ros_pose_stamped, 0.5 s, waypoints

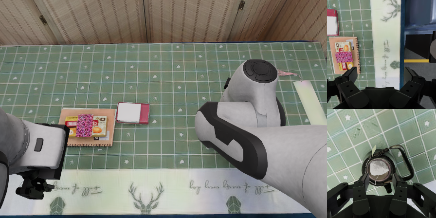R 510 -184 112, -1 2 -100, -37 -93 -2, 44. L 332 250 307, 0 0 -100, -100 0 0, 85. Camera 239 -6 853, 40 2 -91, 3 -100 -1
right_pose: {position: {x: 0.5105, y: -0.1838, z: 0.1120}, orientation: {x: -0.982, y: 0.189, z: 0.006, w: 0.009}}
right_gripper: {position: 0.0439}
left_pose: {position: {x: 0.3315, y: 0.2500, z: 0.3073}, orientation: {x: 0.706, y: -0.708, z: 0.002, w: 0.000}}
left_gripper: {position: 0.0849}

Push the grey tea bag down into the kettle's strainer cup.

right_pose: {position: {x: 0.5138, y: -0.1784, z: 0.1019}, orientation: {x: -0.982, y: 0.189, z: 0.006, w: 0.008}}
right_gripper: {position: 0.0021}
